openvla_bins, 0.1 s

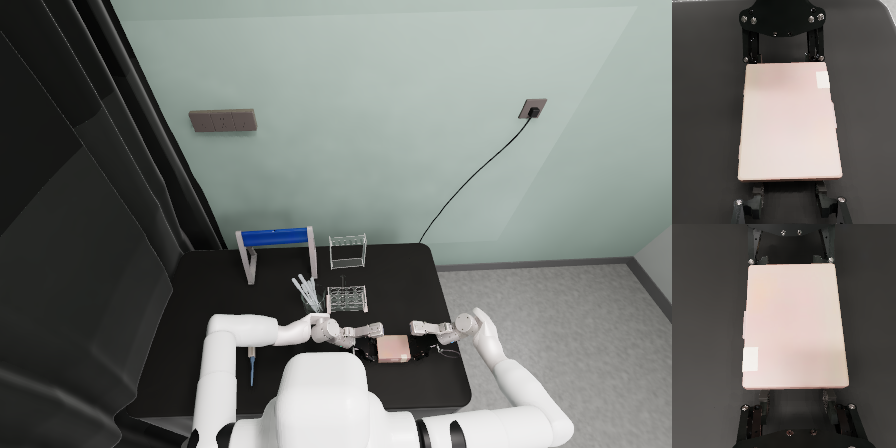R 284 467 1176, -63 52 58, -1 -75 66, 52. L 140 474 1179, 70 46 54, 1 75 -66, 51. Camera 1228, -1 -66 -75

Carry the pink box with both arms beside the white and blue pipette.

128 124 123 128 128 128 184 128 124 123 128 128 128 185
